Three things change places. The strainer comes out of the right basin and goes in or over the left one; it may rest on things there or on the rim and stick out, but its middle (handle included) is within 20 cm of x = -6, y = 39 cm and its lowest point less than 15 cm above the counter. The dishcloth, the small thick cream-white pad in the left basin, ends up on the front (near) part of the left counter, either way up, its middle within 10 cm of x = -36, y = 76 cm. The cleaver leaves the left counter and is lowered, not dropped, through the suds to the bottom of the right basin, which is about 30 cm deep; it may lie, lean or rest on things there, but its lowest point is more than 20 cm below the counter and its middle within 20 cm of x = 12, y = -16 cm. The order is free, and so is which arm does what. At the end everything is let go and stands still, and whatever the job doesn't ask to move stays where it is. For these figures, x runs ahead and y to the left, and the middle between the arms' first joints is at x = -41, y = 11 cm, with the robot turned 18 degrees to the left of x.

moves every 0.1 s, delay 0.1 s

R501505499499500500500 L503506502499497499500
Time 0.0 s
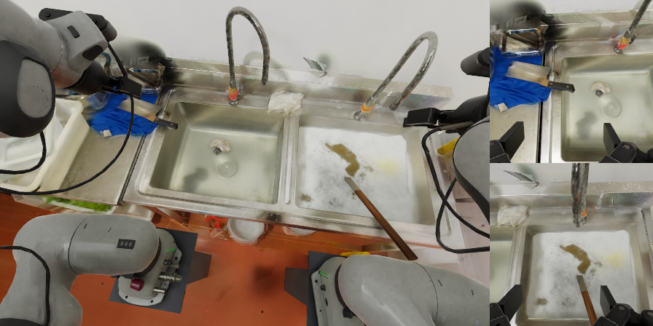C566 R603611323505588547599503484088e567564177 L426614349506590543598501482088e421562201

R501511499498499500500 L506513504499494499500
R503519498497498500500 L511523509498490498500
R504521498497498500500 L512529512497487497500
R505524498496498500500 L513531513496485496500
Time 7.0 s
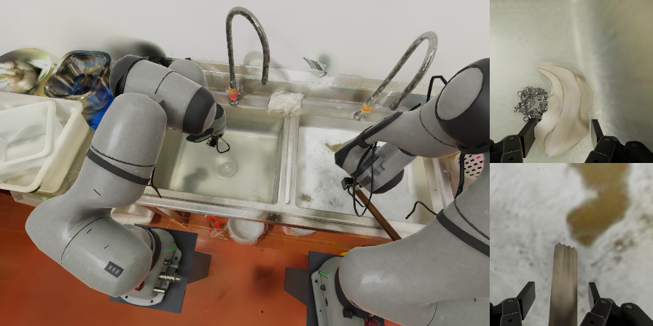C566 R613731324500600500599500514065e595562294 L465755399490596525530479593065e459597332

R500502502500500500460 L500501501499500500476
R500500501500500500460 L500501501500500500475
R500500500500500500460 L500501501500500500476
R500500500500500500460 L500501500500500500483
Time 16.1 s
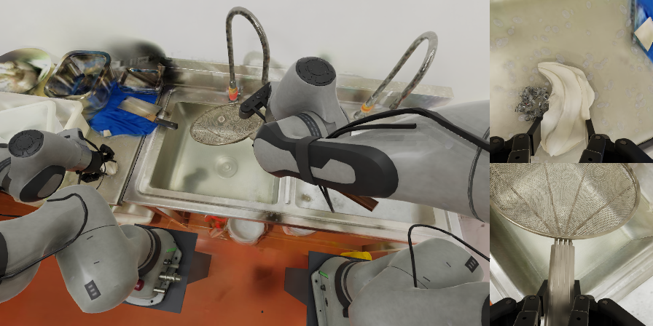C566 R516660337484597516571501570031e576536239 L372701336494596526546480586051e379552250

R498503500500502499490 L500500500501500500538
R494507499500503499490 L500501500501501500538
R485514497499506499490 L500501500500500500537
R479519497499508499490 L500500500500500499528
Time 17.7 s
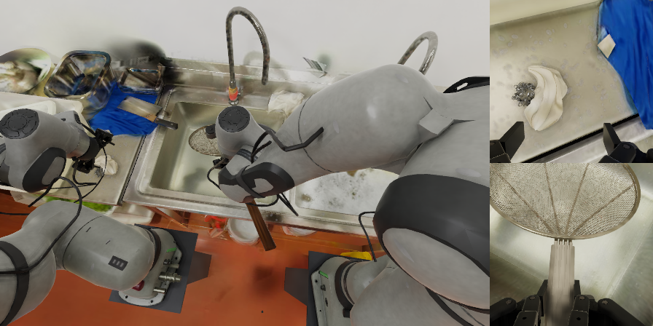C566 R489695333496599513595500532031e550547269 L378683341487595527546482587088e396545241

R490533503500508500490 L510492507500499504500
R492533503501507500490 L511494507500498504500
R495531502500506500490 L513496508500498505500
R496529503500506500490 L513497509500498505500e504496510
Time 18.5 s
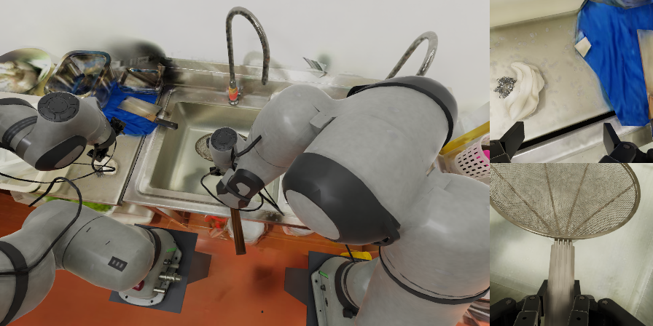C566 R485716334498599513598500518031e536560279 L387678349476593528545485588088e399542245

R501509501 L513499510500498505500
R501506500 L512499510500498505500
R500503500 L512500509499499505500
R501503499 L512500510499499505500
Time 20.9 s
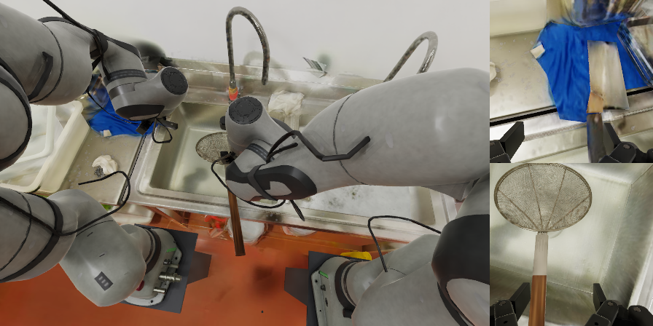C566 R501681331499599513599499511076e561540257 L411677374445579526538497592088e426539280

R523481493 L507506512499499503500
R524478494498501500500 L507507512499498503495
R523477493498502499500 L506508513499499503495
R522479493498502499505 L505509511500499502494
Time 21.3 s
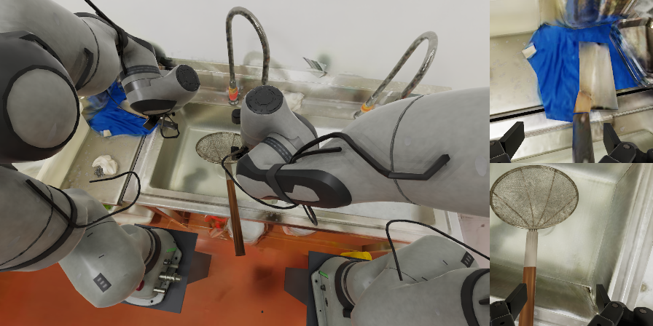C566 R511670329499599512600500508080e570537246 L414680380441576525537498593084e434541287

R519483494499501500505 L504507510500499502500
R515489495 L504506507
R512492495499501500500 L503505504
R510493495 L501504501
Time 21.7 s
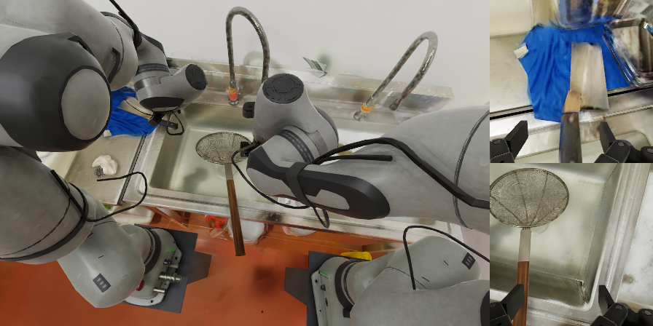C566 R516664328499599512600500507085e576536239 L416681384439575526537498593082e439543291

R509492496 L500504501
R508494496 L500504501
R507496497 L500504501499499501500
R506499497499501499500 L501503500
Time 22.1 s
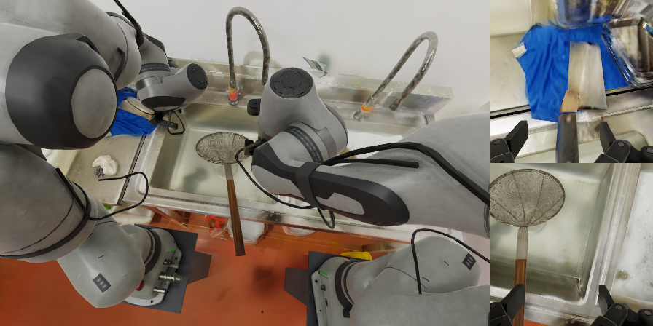C566 R519661327499599512600500506085e579536236 L416682385439575526537498593082e440544292

R506498497 L501504500
R506497497 L502505501
R506496498 L501505503
R505498498 L501504502
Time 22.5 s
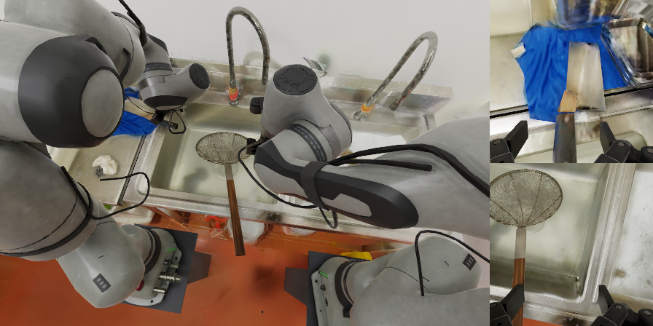C566 R520659327500599511600500505085e580537234 L416682386438574525536498593082e441545293

R504501498 L500504499
R503502498 L500503498
R502502498 L500503498
R502502498 L500503498
R502502498 L500503498
R502502498 L500503498
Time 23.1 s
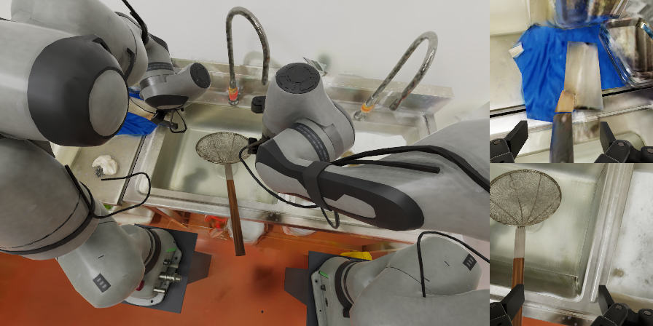C566 R521659327500599511600499505085e581537233 L417682387438574525536499593082e442545294

R502502498 L500502498
R502502498
R501501499
hold
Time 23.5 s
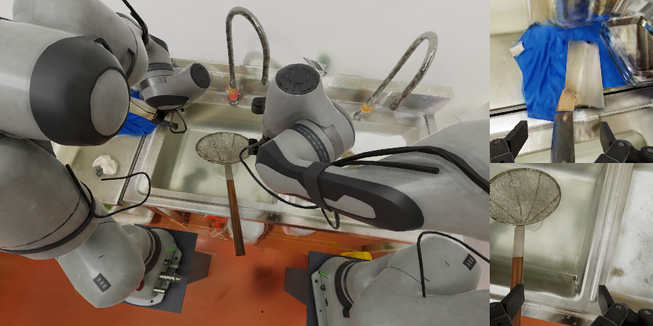C566 R521659327500599511600499505085e581537233 L417683386438574525536499593082e442546295

hold
L496510500500500501493
L492520502499500501493
L489527504500501501487
L491523506500501500493
L493515504501501500494
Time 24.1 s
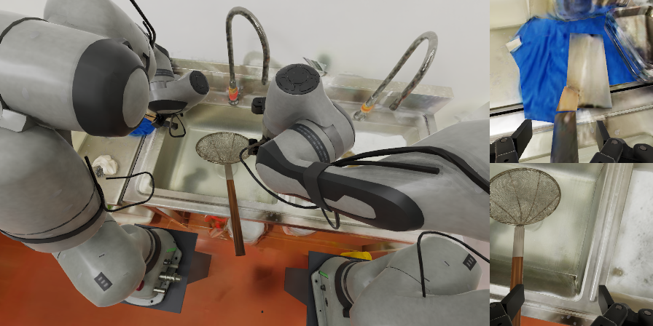C566 R522659327500599511600499505085e581537233 L413692387438574524536501593068e446550300

L494511503
L495510503501500501494
L496509502500500501494
L497507503500501500495
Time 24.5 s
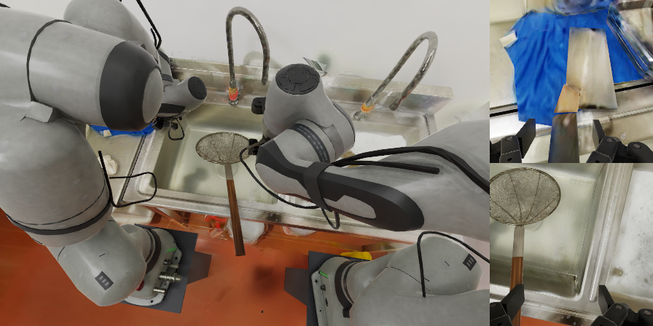C566 R522659327500599511600499505085e581537233 L411696387437574524536501593062e448553304

L497506502
L496506502
L496507502
L498506503
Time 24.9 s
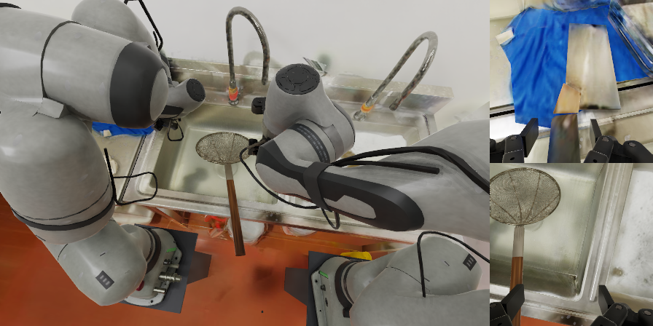C566 R522659327500599511600499505085e581537233 L410699387438575524537501593062e449554306

L498503503501500501460
L499500502500500501460
L499499501500500501460
L499499501500500500460
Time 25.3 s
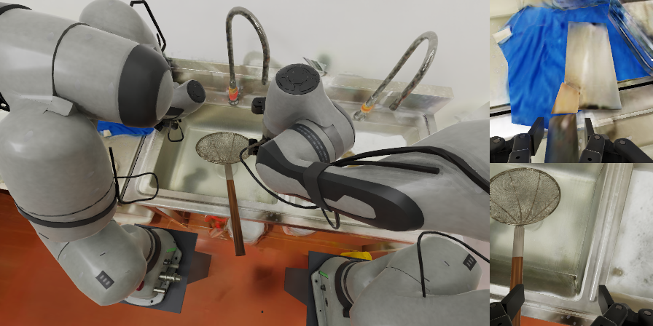C566 R522659327500599511600499505085e581537233 L410700388437574524537501593044e450555307

L500500501500500500461
L500500501500500500467
L500500500500500500467
L500500500500500500467
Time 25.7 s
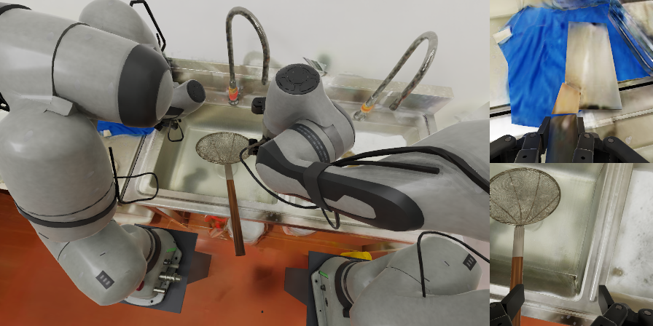C566 R522659327500599511600499505085e581537233 L410700388438574524537501593033e449554306

L500492500
L500484500
L502467497
L503455494
L507451488
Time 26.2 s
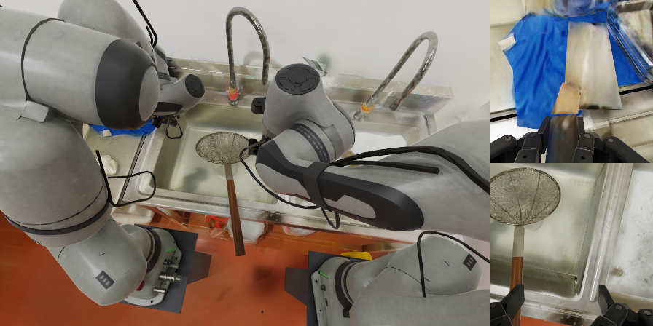C566 R522659327500599511600499505085e581537233 L411692387438575524537501593033e446550301

L508454486
L507468488
L505479492
L501491497
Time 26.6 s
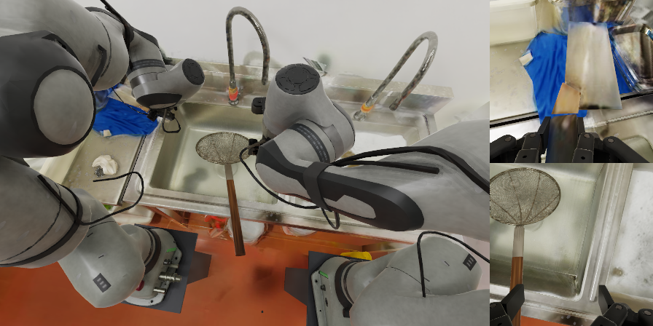C566 R522659327500599511600499505085e581537233 L414676382438575524537501593033e435542288

L500496499
L499498501
L499498501
L499498501
L499498501
L499498501
L500498501
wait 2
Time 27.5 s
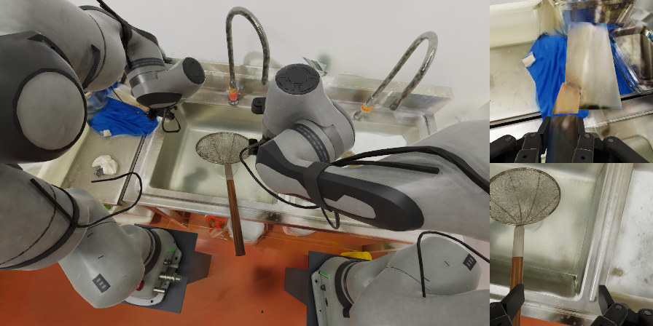C566 R522659327500599511600499505085e581537233 L414675382438574524537501593033e434541286

hold
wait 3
R505500499500501501500 L506499497500502500490
R510499498 L513499495500504500490
R521496495500502501500 L524498489500507500490
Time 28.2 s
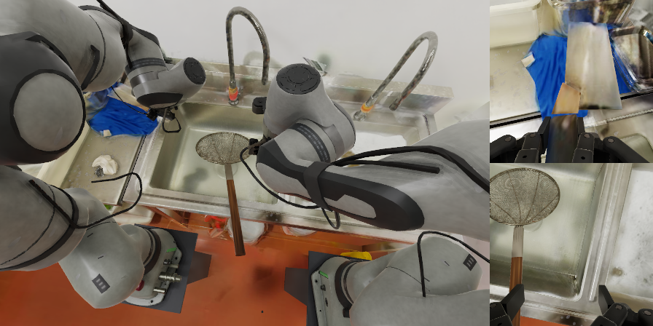C566 R523659327500599511600499504085e582537231 L417675381438574526540501592033e434540285

R528494493500503500500 L530498486500508499490
R534494492500503500500 L533498485500509499490
R534494492500503500500 L531498486499508499490
R534494492500503501500 L530498486499508500490
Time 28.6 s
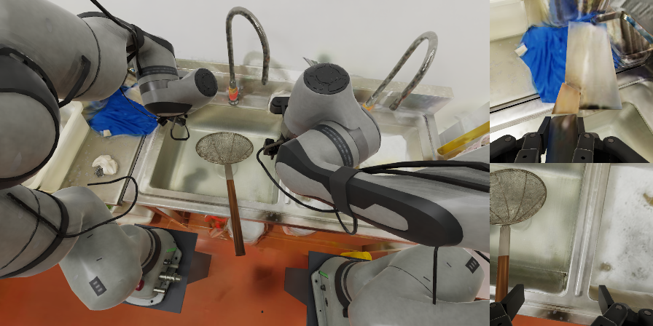C566 R534657324501599511600499500085e586538225 L428674377442575532549501587033e432539281

R535493492500504500500 L532498485499509499490
R534494492500504500500 L532498485499509499490
R534495491499503500500 L531498486499509499490
R533494492499503501500 L531498486499508500490
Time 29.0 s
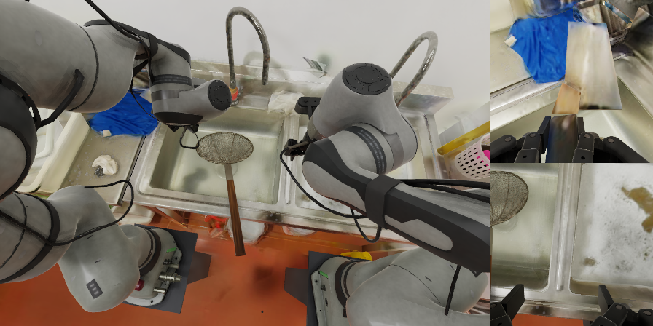C566 R548654322501599510600499494085e591541214 L441673371448576538560501580033e430538277

R534494492500503501500 L532498485499508499490
R534494492500503500500 L532498484499508499490
R534495491500503500500 L531498485498509499490
R533494492500503500500 L531499485498508499490
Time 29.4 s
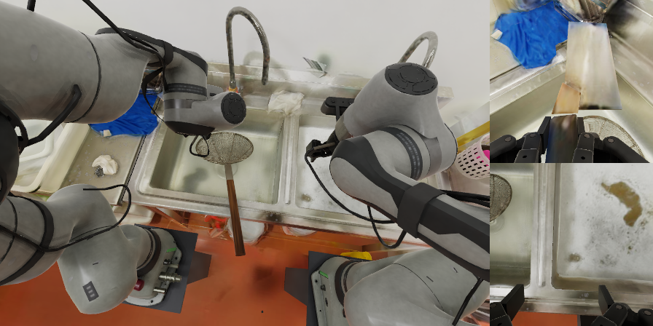C566 R562652319502600509599499489085e593546204 L455672365454577543570502571033e429537274

R533494492500503501500 L532499485498508499490
R533495491500503501500 L532499485498508499490
R534495492500503501500 L532499484498508499490
R533495492500503500500 L532499485498508499490
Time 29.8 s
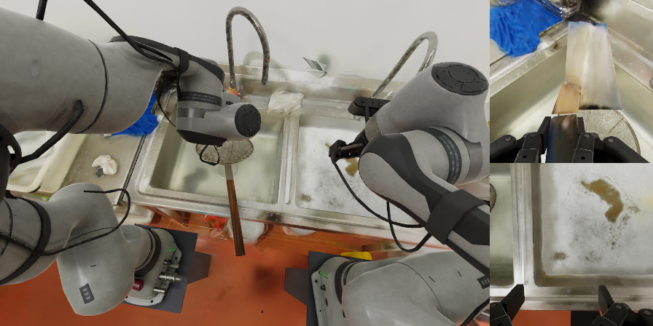C566 R578649315502600509599500483085e592550195 L470672358461579547579503561033e430537272

R533495492500503500500 L532499485498508499490
R533495493500503500500 L532500485498508499490
R533494493500503501500 L532500485498508499490
R533494493499503501500 L533500485498508499490
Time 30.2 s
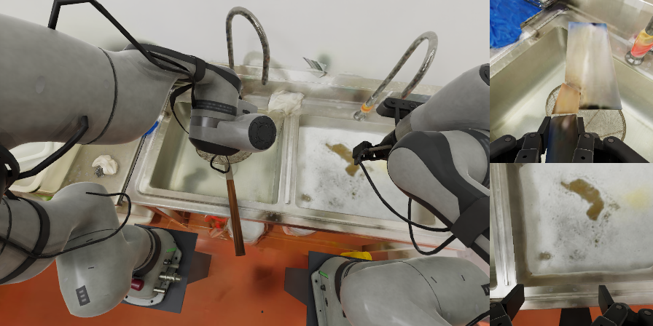C566 R592647313502600509598500478085e589553190 L483671352468581550586503551033e432537271

R533494492499503501500 L533500486497508499490
R533495493500503500500e500505494 L533501486497508500490
R532495493500503500500e500504494 L532501486497508500490
R530495493500503501500 L533501485497508499490
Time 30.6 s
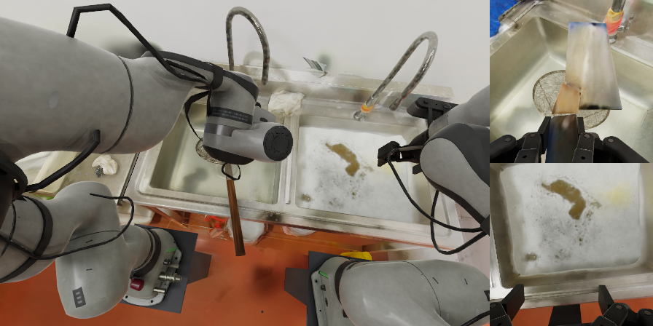C566 R605645310503600508596500473085e587554188 L494671347474582551591504541033e434537270

R529494493 L533500484497507499490
R526496495500502500500 L532501485497507499490
R521498496 L533501485498508500490
R518498498500501500500 L533501485497508499490
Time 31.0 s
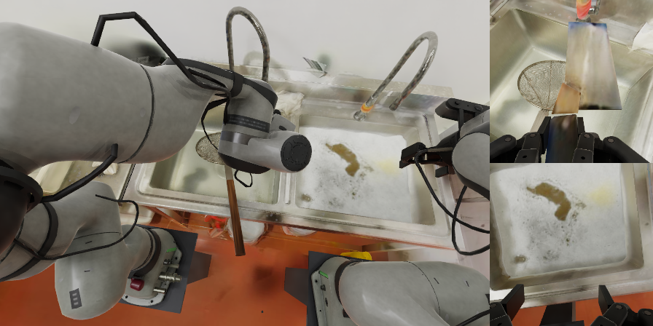C566 R617642307503600508595499470085e586554188 L510671340482584550596504528033e439538270

R518498497 L533501485497508499490
R518497497500501501500 L533501486496508499490
R516498497 L533502485497507500490
R514498498500501500500 L533502486496506500490
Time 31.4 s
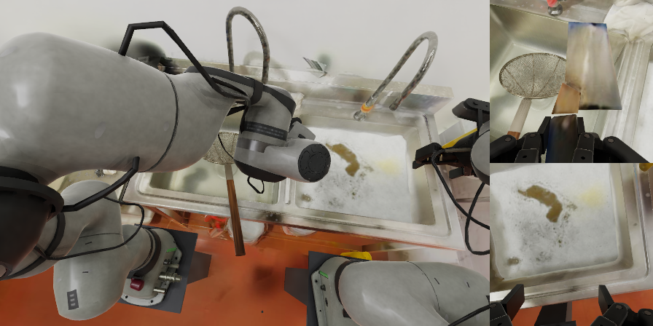C566 R625641306503600508595500468085e586554189 L523671334488587549598504517033e444539270

R512499498 L534503486496506500490
R510500499500501500500 L533504487496506499490
R509500499 L534504487496506499490
R509500499 L534505487495506500490
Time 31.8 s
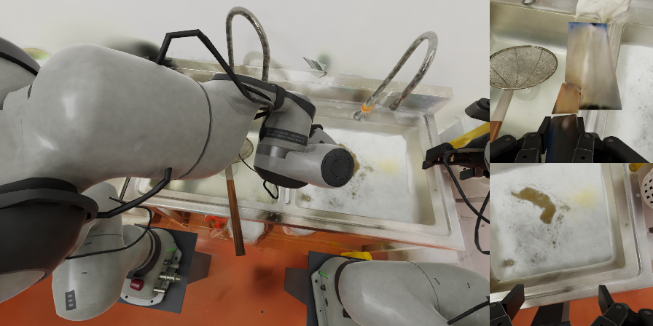C566 R630640306503600508594500466085e586553190 L536672328493589545600504508033e451541270

R509500499500501501500 L534505487494505500490
R509500499 L534506488493504500490
R508499499 L534506488493504500490
R507499499 L535507490493504500490e521512512
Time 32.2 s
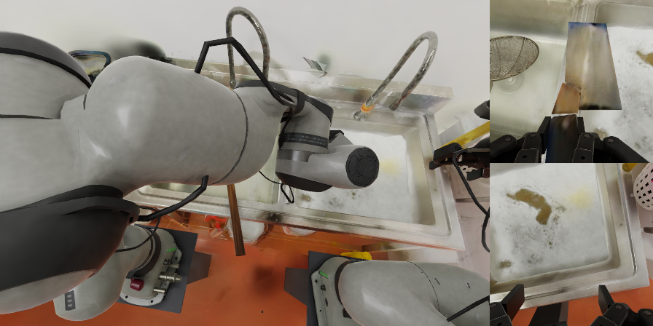C566 R633640305503600508594500465085e586552191 L548673323495592539600504501033e458544271

R508500498500501500500 L534508490493503501490e522513514
R506501499 L534509491492502501490
R504500500 L535509490492502501490
L534512488491502500490
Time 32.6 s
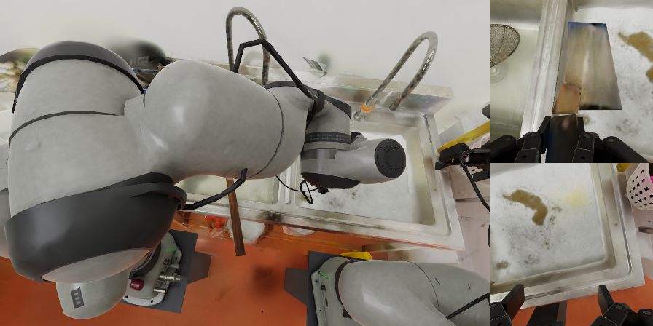C566 R636639304503600508593500464085e586552191 L563677318496596529600505496033e468550276

L533514490490502500490
R499502500 L530517491488502500490
R499502500 L530519490488502501490
L527522488487502500490
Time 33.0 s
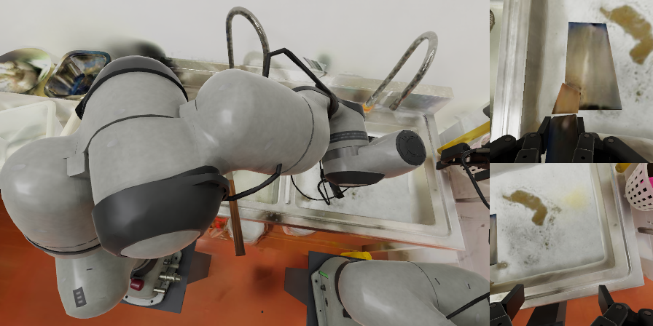C566 R636639304503600508593500464085e586551192 L574682315496599517600505492033e476557280

L525525488486501500490
L519528489484501500490
L516530490484501500490
L514531489484500499490
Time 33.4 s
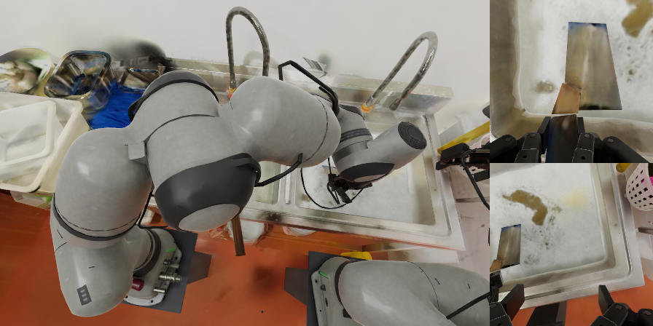C566 R636639304503600508593500464085e586551192 L582693310495600497599505489033e484568287

L512532488484500499490
L510532488484500499490
L510532490484500500490
L509532490485500502490
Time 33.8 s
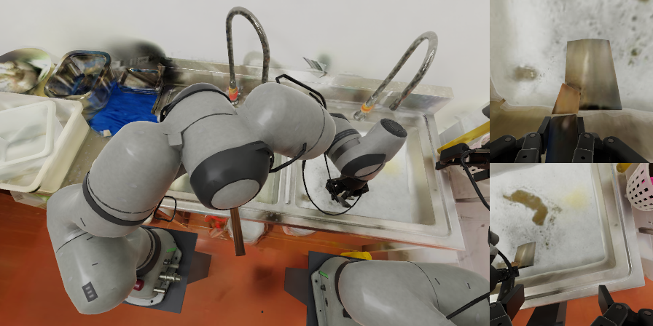C566 R636640304503600508593500464085e586551192 L586708305495596473599502488033e490583296

L508530491486500502490
L507519494491500501490
L505514496493500502490
L503511496494500503490
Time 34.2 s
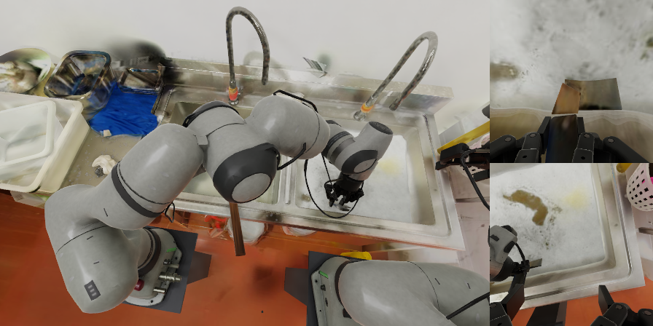C566 R636640304503600508593500464085e586552192 L587718302491591461599504487033e494598301

L504515495494499503490
L504515497495499501490
L503508497496499501490
L503504498496499501490
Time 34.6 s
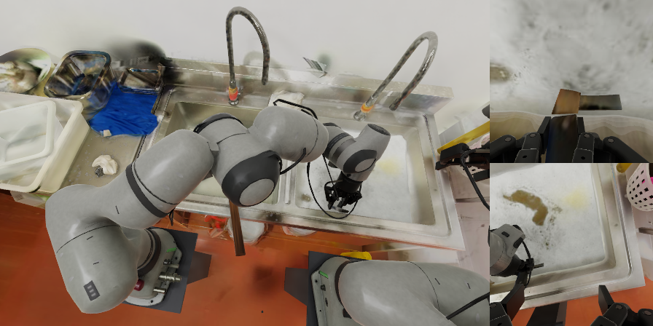C566 R636640304503600508593500464085e586552191 L588723300488589455599507486033e496606301

L502506498497499501490
L503508498497500501490
L502508497497500501490
L503506498497499501490
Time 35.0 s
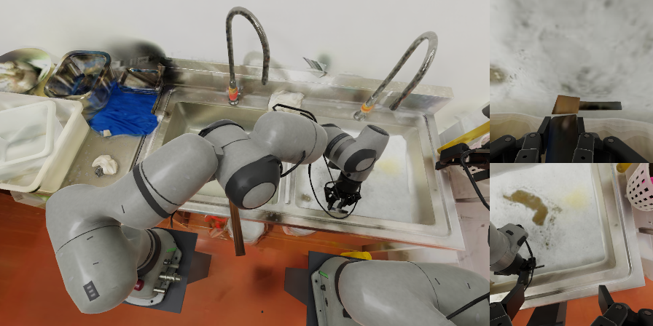C566 R636640304503600508593500464085e586552191 L588726299485587452599509486033e497611301

L502504499
hold
hold
hold
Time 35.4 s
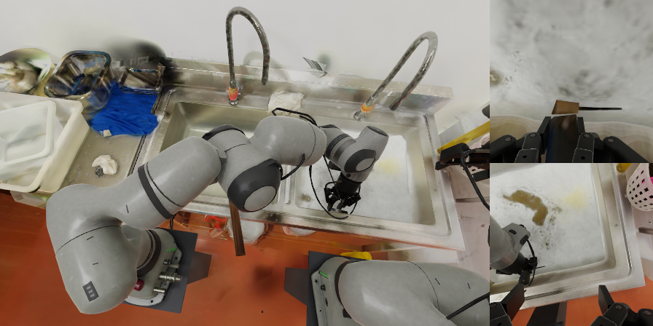C566 R636640304503600508593500464085e586552191 L588727299485586451599509486033e497614300

L501501499
L501503500
L501505500
L502506500498500499490
L502505499
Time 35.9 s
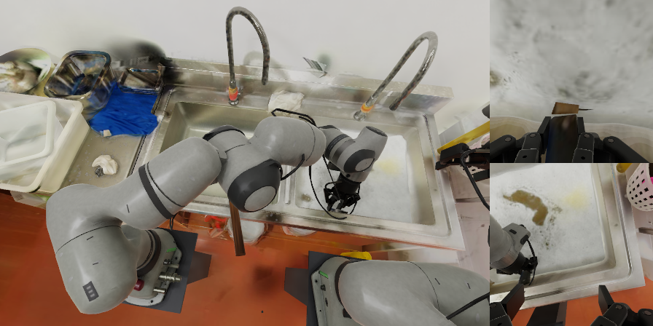C566 R636640304503600508593500464085e586552191 L588729299485586451599509486033e497616300

L502505499
L502504500
L501506500
L501507500
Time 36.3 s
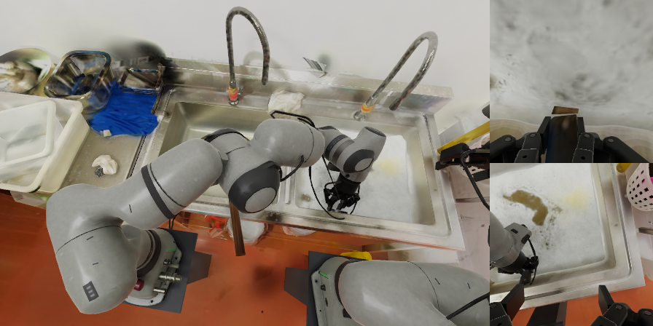C566 R636640304503600508593500464085e586552191 L589729299486585450599509486033e497618300

L500500500
hold
hold
hold
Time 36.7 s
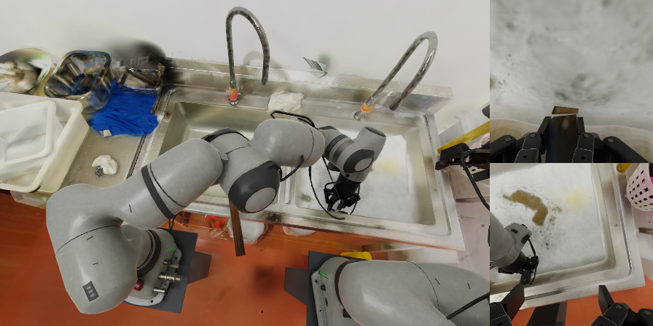C566 R636640304503600508593500464085e586552191 L589729299486585450599508486033e497618300

hold
hold
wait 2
L500500500500500500535
L500500500500500500536
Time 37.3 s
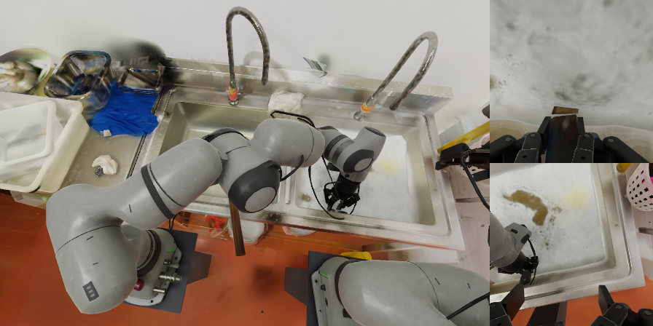C566 R636640304503600508593500464085e586552191 L589729299486585450599508486033e497617300

L500500500500500500536
L499501500500500501528
L499499503500500500518
L501495507501500498509
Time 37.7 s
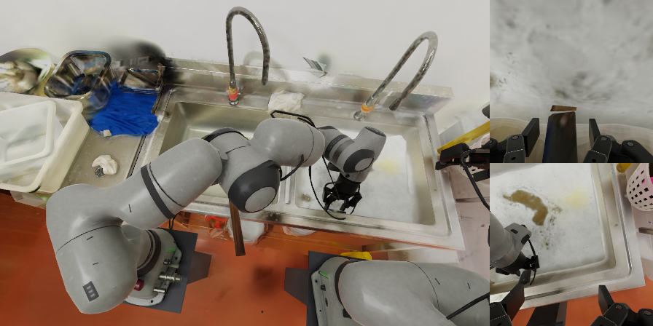C566 R636640304503600508593500464085e586552191 L589729299486585449599508486064e497616301

L501485513503500494500
L498477516504500492500
L494467516507499490500
L492463514508498490500
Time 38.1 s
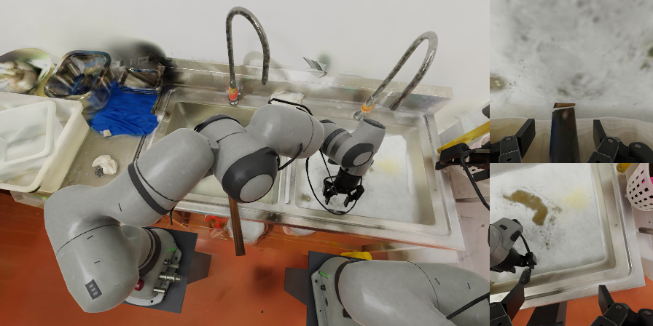C566 R636640304503600508593500464085e586552191 L589721305493588453599500486069e494605303

L489459508510498490500
L488457505511498491500
L489458503511498493500
L490459502511498496500
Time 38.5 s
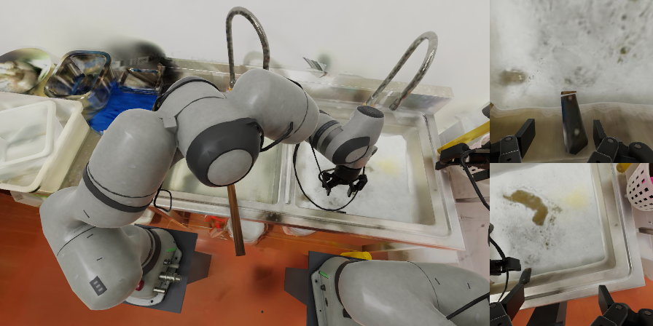C566 R636640304503600508593500464085e586552191 L585701309508595468599488488069e483578302

L494471502508498498500
L496481502506499499500
L498496502
L500501502
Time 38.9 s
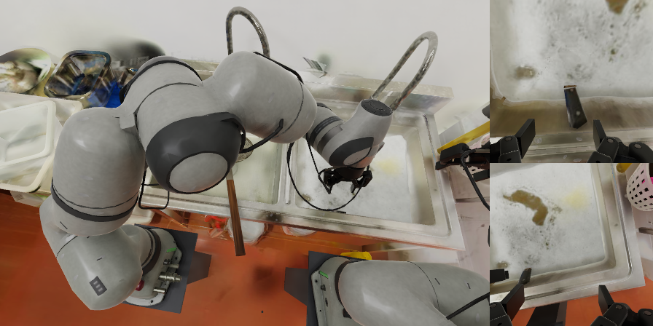C566 R636640304503600508593500464085e586552191 L584692309511596476598486488069e478567297

L501502502
L502501502
L501501502
L501501502
L501501501
L501501501
L501501501
L501501502
L501501502
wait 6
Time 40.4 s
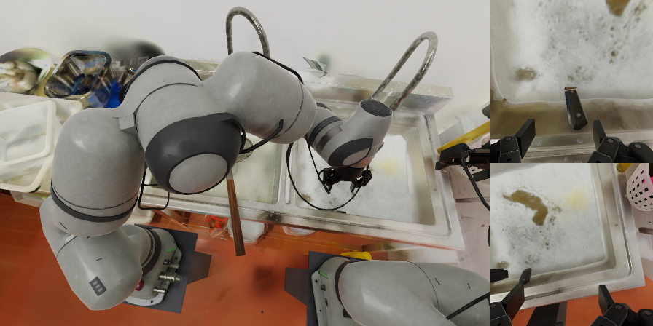C566 R636640304503600508593500464085e586552191 L583692309511597477598486488069e478567297

hold
hold
hold
hold
